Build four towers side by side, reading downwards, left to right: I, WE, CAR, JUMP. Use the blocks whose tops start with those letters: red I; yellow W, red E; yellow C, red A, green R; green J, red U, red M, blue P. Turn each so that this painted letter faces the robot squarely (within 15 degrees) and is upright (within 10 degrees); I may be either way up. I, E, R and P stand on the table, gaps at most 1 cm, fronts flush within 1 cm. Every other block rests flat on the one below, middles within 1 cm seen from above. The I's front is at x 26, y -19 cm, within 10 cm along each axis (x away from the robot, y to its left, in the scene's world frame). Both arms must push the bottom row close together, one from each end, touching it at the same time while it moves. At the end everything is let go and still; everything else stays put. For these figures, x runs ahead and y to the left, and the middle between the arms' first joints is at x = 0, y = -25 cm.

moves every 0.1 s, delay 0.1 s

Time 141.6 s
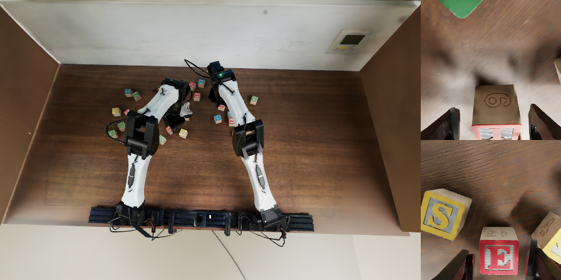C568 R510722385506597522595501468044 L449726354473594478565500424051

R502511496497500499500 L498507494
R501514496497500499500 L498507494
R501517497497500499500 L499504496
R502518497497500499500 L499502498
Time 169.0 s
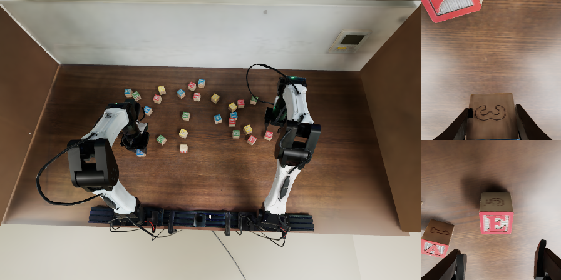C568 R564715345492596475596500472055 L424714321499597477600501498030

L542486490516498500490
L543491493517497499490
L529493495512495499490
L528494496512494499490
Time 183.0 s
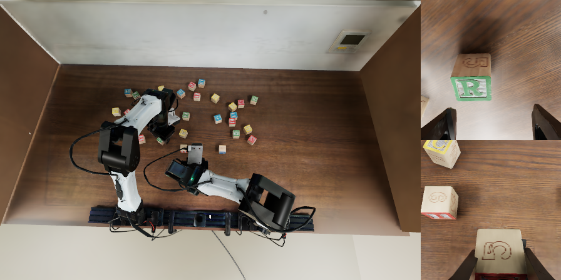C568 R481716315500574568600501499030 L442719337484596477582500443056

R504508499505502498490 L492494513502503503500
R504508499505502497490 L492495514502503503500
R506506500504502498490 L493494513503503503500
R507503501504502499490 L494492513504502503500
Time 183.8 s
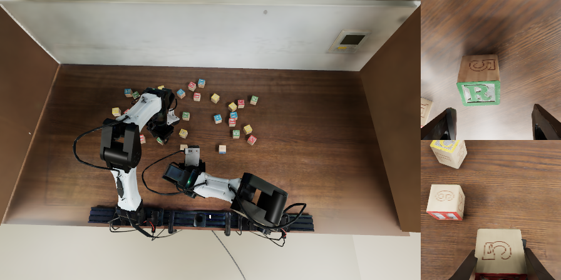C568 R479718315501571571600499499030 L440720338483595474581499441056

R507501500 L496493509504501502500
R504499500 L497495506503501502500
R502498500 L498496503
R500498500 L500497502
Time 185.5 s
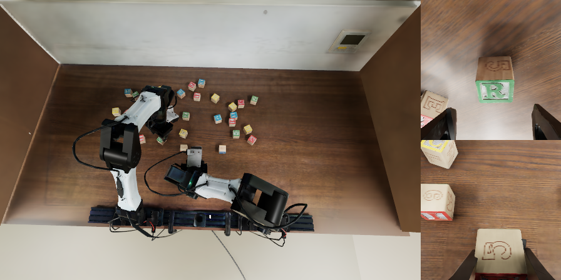C568 R481719315503570572600499497030 L439718340480596478580503440056

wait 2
R500499508506500500490 L501507499498498500500
R499499515512500500490 L502514499496495500500
R503501520516500497490 L502521499495496500500
R509505522518501493490 L502528499494496501500
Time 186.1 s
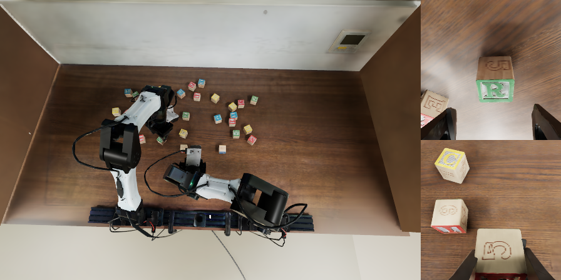C568 R477716319497561579600509497030 L439718340480596478581503441056

R512510522518501490490 L502532497493497501500
R515513522517502487490 L502531498493497501500
R517513523516502486490 L502525498494498500500
R517513523515502485490 L502521499496498500500
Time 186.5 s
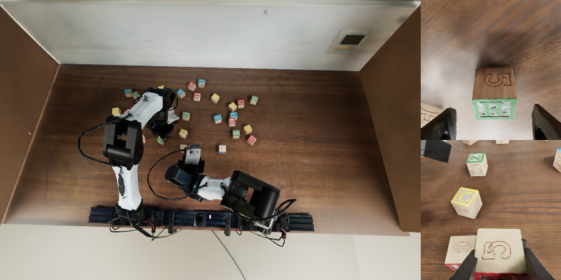C568 R476715326495541591599514499030 L439724339479594473581501442056

R517514514509502484490 L502517500497498500500
R516516507503502483490 L502515499497498500500
R513514503500501487490 L502515499497498500500
R510512503499501491490 L502515499497498500500
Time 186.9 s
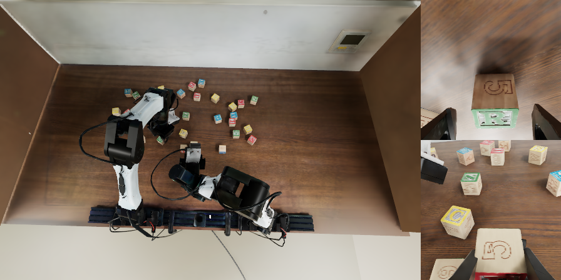C568 R478715329499533594600507499030 L439724340479594473581501442056

R509513503498501492490 L502515499497498500500
R509513503498501493490 L502512498497498500500
R507519502498501494490 L502507499
R504520501499500495490 L502502500
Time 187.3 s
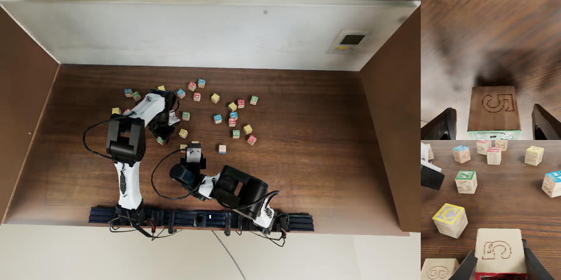C568 R480718330501534594600502498030 L439728339479593470582500443056

R502518500499500497490
R502514500
R501511501
R501511501
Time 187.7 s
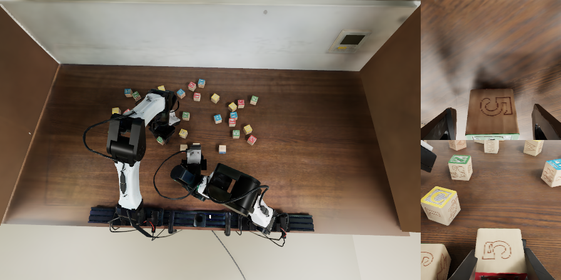C568 R480723330502534594600500498030 L440728340480593470582500443056

R501511501
R501508500
R501507500
R501508501
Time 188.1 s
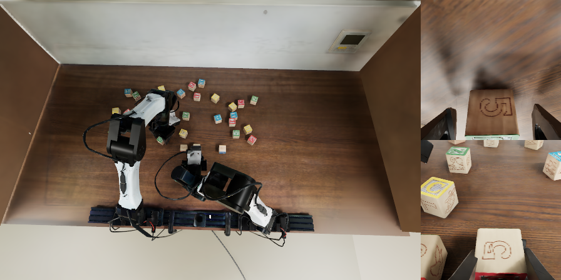C568 R480725330502535594600499498030 L440728340480593470582500443056

R501507501
R501505500
R501502500
hold
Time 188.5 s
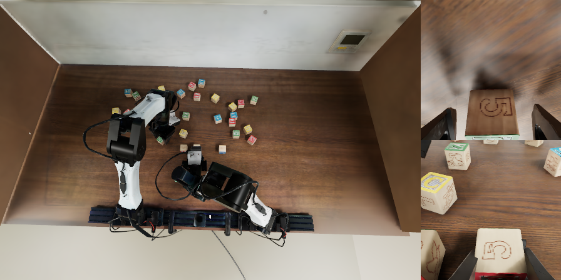C568 R480727330502535594600499498030 L440728340480593470582500443056

hold
R500501501500500500515 L500500500500500500464
R500501501500500500515 L499500500500500500464
R500501501500500500510 L500500500500500500484
L500500500500500500491
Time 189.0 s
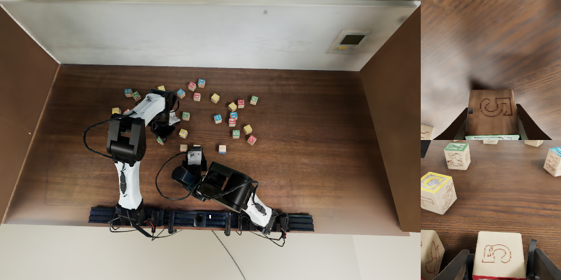C568 R480727330502534594600499498043 L440728340480593470582500443030

L500500500500500500491
L500500500500500500491
R500489500
R500478500
R499465500501500503500 L500490501502500499490
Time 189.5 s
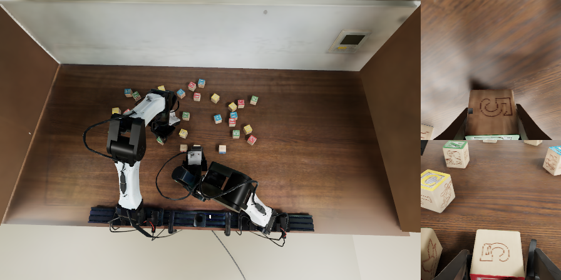C568 R482728329504536593600495498043 L440728340480593470582500443030

R495452502503500507500 L499480501504500499490
R496447499503500507500 L500465501507500498490
R497446495502500506500 L500449501511500497490
R508453501503500506500 L506446494515499496490
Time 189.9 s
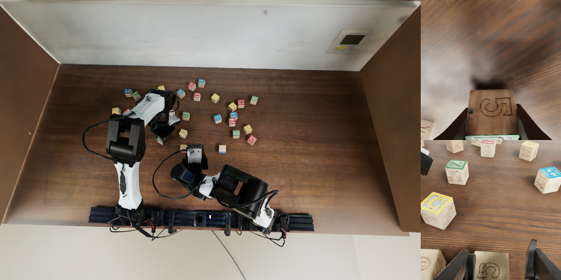C568 R483716329504536593600494498043 L440723340480594473582501443030

R519461509503501508500 L512452484515497496490
R520476508502500505500 L510470479510496497490
R522487514497498502500 L517483478509495497490
R519491520493496502500 L521490478511493496490
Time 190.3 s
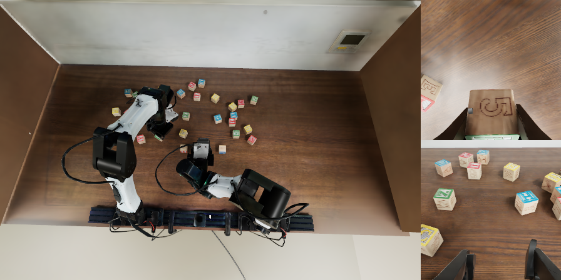C568 R490707332506534594600499494043 L443712337485598487584506446030

R521491525491495502500 L523488476513492495490
R519493527488494503500 L525487477514491495490
R515495528486492503500 L526489478514490495490
R510491530486492505500 L525493478513490495490
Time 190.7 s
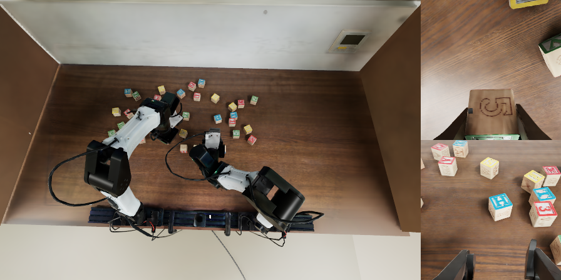C568 R504710340510548587599494491043 L451709332491600502587509452030

R503484535487492508500 L524496478513489495490
R501481537488492509500 L524496479514489495490
R502482538489492509500 L522497480514489496490
R502487538488492508495 L520498481514488497490
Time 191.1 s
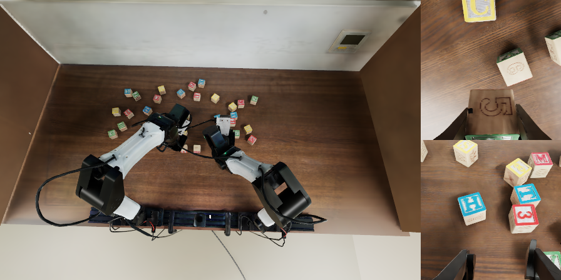C568 R512709351509562578600495492043 L463709326499599516591507459030

R503493537486492506495 L518500484515487498490
R503496536486492505500 L517501485515487498490
R504494538487492506500 L516502487516487498490
R505494540487492506500 L515502488517487498490
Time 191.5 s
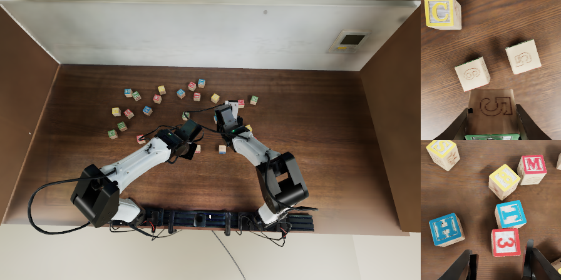C568 R520711361508576564600495494039 L473710322503595530594507468030

R505494540488493506500 L513502489517487498490
R505495540488493506500 L512502490517486498490
R505495540488493506500 L512503493518486497490
R506495540489493505500 L512503494518486497490
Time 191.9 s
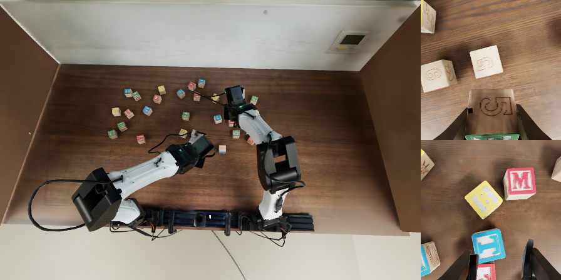C568 R527713372506587548600495496039 L483712318507589545597505476030

R505496539489494505500 L510508494517486498490
R503496535490494505500 L507512496516486500490
R500496531492495505500 L503512497514487501490
R498495525494496505500 L500509499513488501490
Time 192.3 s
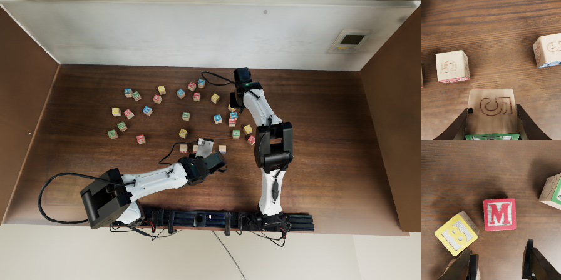C568 R533716382505594533600495499039 L491715315507581558599502486030

R495493518498496505500 L495505501511491501490
R493494514499497505500 L494505501509493501490
R494494511498497505500 L494505501508494502490
R494496511498498505500 L495507499507495503490
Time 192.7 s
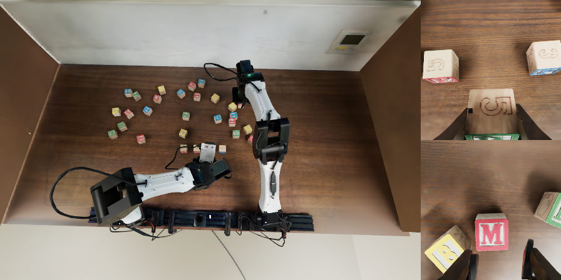C568 R534716386504596528600496501039 L494716315505577564600500492030

R495497510499498504500 L496507499507496503490
R495497509499498504500 L497504500508496502490
R494496509499498504500 L497503501508496502490
R495496509498498504500 L497504501507496502490
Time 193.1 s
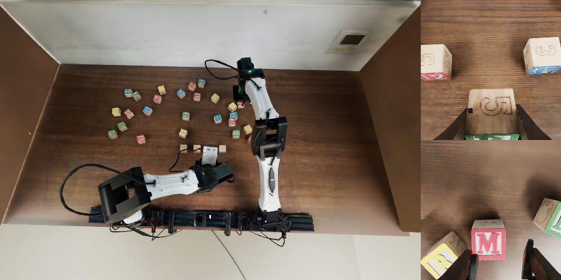C568 R535718388504597524600496501039 L496719315504574567600500494030

R495496507499498504500 L496502501506496502490
R494495506501499504500 L495499501505497501490
R493494504501499504500 L495495502505498501490
R492492503502499505500 L495495502505498501490
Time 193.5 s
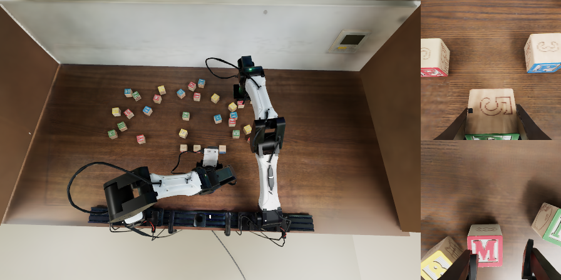C568 R536718389504597522600496502039 L496720315502574568600500496030

R492493503502499505500 L495495502505499502490
R492494502501499504500 L495495502505499502490
R494494501501499503500 L495497501504499501490
R496494502 L495498500
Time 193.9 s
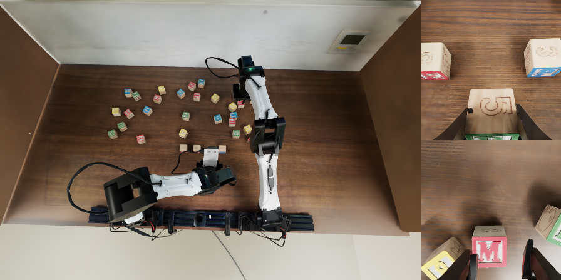C568 R535718389501597523600498502039 L496719315502571570600501497030

R497496502 L495500499
R498496502 L497499499
R499496502
R499497501
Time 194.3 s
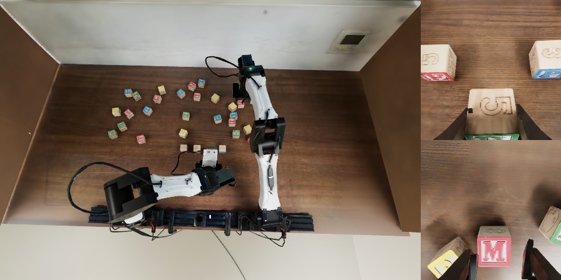C568 R534717390500597524600499502039 L494720315500570571600502497030

hold
L501498500
L501498500
hold
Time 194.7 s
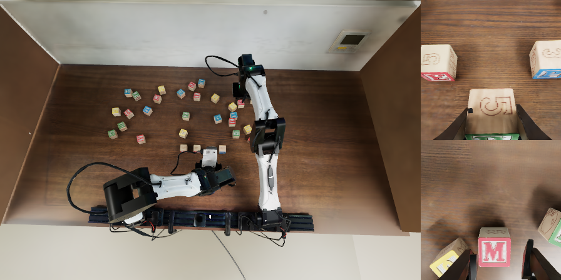C568 R534716390500597524600500502039 L494719315501570571600502497030

hold
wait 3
R499508499499499500500 L500500507505500500490
R498515499498498500500 L500500515512500500490
R498515499497498500500 L497500520516500503490
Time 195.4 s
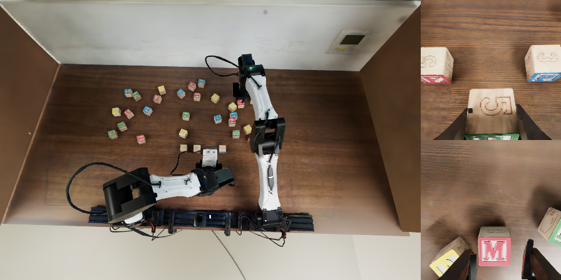C568 R534716390500597524600499503039 L497718317505566575600495498030

R499515498497499500500 L491503523518500507490
R499513498 L488507523518499511490
R499508498 L484510523518499513490
R499507498 L483510524517498514490
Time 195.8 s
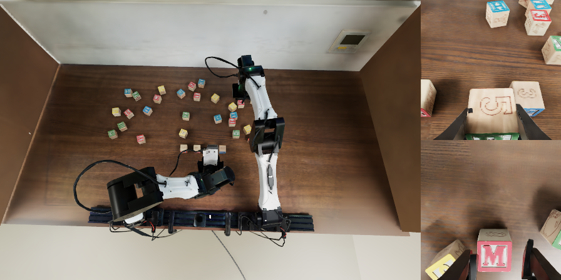C568 R534718390500597523600499503039 L499716323510548587599487496030

R499507498 L483511523516498515490
R499515498498499500500 L484512515509498516490
R499522498497499500500 L485514508503498517490
R500525496495500499500 L488511505500499513490
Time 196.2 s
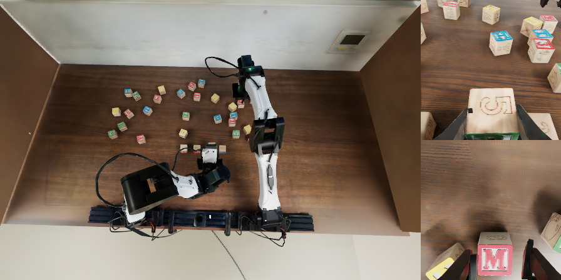C568 R534720391500597524600499504039 L497716328506535593600493496030

R500526495495500499500 L491510504500499509490
R500520497496500499500 L492511504499499508490
R501511498 L493511504499499507490
R501507499 L494516503499499506490
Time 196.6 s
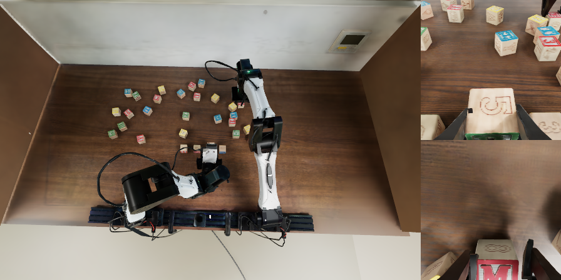C568 R534726390500598520600499504039 L496717329504535594600498496030

R501503500 L497518502499499504490
R500503500 L499516501
R501503500 L500513501
R501503500 L501509501
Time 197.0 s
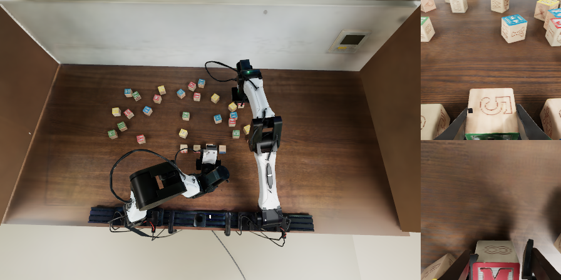C568 R534726390500598519600499504039 L495723329502536593600502497030

L501509501
L501509501
L501506501
L501507501
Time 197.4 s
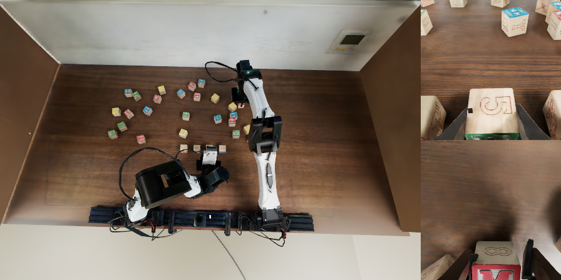C568 R534727389500598519600499504039 L495726329502536593600503497030

L501507501
L501506501
L501503501
L501502501
